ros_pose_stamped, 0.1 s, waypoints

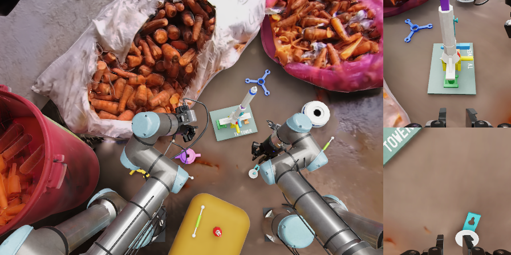R 283 -198 88, -30 28 -91, -43 -89 -13, 26. L 402 83 244, 22 -48 -85, -96 -27 -9, 26. Camera 139 92 1265, 24 0 -97, 0 -100 0
right_pose: {position: {x: 0.2830, y: -0.1981, z: 0.0877}, orientation: {x: -0.955, y: 0.207, z: 0.181, w: 0.108}}
right_gripper: {position: 0.0257}
left_pose: {position: {x: 0.4022, y: 0.0827, z: 0.2439}, orientation: {x: 0.760, y: -0.589, z: 0.242, w: 0.127}}
left_gripper: {position: 0.0262}

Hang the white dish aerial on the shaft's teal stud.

right_pose: {position: {x: 0.2566, y: -0.2174, z: 0.0737}, orientation: {x: -0.870, y: 0.316, z: 0.356, w: 0.132}}
right_gripper: {position: 0.0260}
left_pose: {position: {x: 0.4023, y: 0.0826, z: 0.2439}, orientation: {x: 0.761, y: -0.586, z: 0.248, w: 0.128}}
left_gripper: {position: 0.0256}
